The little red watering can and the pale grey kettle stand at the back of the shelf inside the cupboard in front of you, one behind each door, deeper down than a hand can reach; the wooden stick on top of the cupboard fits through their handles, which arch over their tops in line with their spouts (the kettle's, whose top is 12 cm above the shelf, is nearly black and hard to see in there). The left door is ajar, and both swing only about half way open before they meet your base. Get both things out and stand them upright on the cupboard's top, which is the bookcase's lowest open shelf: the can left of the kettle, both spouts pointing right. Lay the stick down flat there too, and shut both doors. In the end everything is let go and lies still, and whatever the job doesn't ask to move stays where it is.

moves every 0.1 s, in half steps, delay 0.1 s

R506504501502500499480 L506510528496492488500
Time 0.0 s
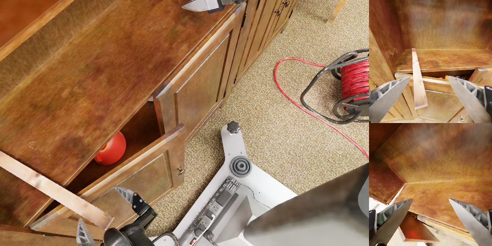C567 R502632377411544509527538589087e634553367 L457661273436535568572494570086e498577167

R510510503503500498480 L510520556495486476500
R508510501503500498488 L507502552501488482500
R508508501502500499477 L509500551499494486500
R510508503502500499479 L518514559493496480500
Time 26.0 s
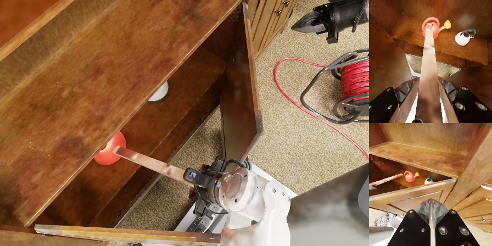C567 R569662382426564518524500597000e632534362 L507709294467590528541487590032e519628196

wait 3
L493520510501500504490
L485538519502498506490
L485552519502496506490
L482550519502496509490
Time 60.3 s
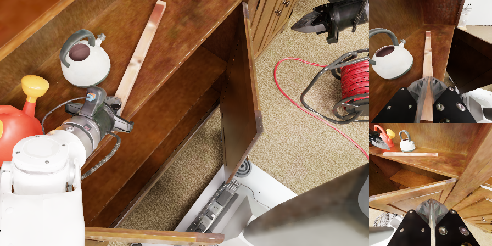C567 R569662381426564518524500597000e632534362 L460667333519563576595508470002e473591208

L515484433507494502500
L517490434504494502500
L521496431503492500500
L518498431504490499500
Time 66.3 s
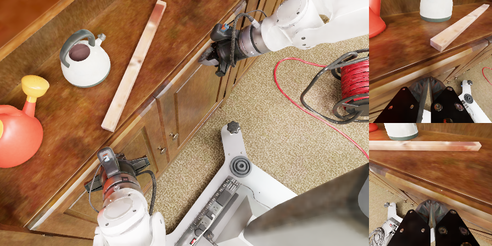C567 R510688374431571516524501597000e631598361 L456689306470571564590500543000e482595191

R497496502 L491494502
R498496504 L492494503
R498496504 L492494503
R498496504 L491494502
R498496504 L491494502
R517470487501500502514 L512468486500498500514
R538442471501500502509 L533440470500498500509
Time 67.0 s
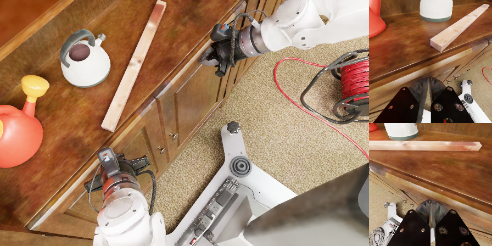C567 R510687374431571517524501597002e632598361 L456688306469571563590500544002e483594190

R539448465500498500525 L543442474500500500525
R527460472500498500519 L541460481500502500518
R521470479499500498531 L531470484500502500531
R520474480499500498521 L526472485500500500521
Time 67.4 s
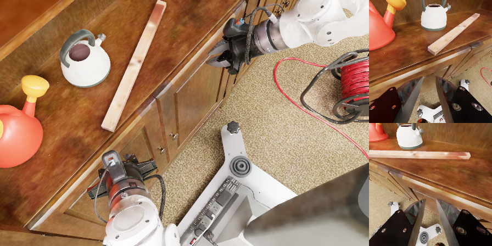C567 R516677369431570517524500597031e638587362 L461678301468571563590501544032e484587183

R518474481500498500531 L525474486500500497531
R519476483502498499522 L525474486500502497521
R521476484502500499531 L522472486500502500531
R521474481499500498521 L525472486500500500521
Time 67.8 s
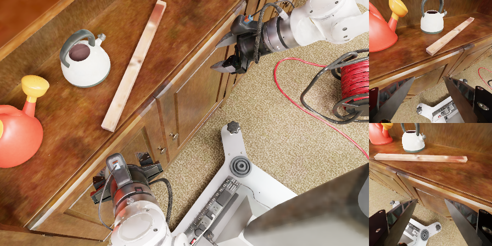C567 R520672366431570517524500597070e640579363 L465672298468570563590500544071e485583180

R513486487499500498512 L518484491499500498511
R504498495 L510496497
R502504496 L503500498
R505504496
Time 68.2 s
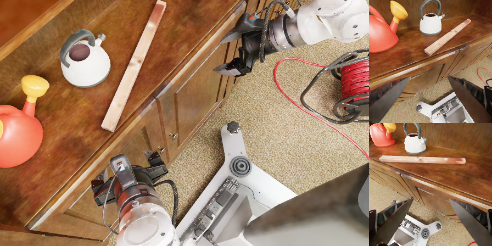C567 R521669365431570517524500597086e640575364 L467669297469571563590500544086e486580178

R505504496
R503504498
R503504498
R503504498
R503504498
R503504498
R503504498
R503504498
R503504498
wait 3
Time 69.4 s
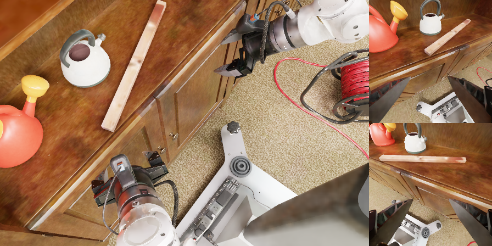C567 R522669365431571517524500597086e640575364 L467669297469571563590500544086e486580178

hold
hold
hold
hold
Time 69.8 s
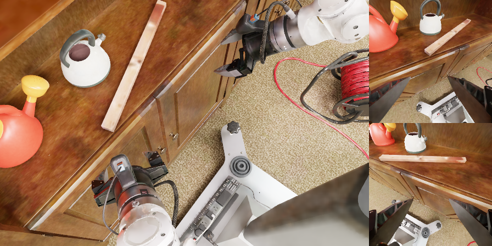C567 R522669364431571517524500597086e640575364 L467669297469571563590500544086e486580178

hold
hold
hold
hold
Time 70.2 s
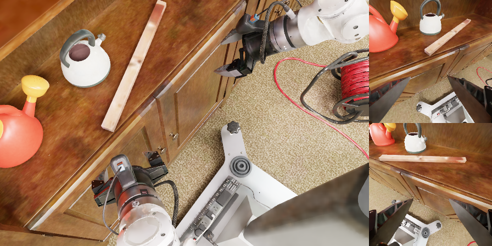C567 R522669364431571517524500597086e640575364 L467669297469571563590500544086e486580178

hold
hold
hold
hold
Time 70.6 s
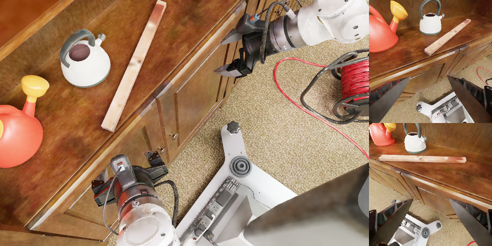C567 R522669365431571517524500597086e640575364 L467669297469571563590500544086e486580178

done
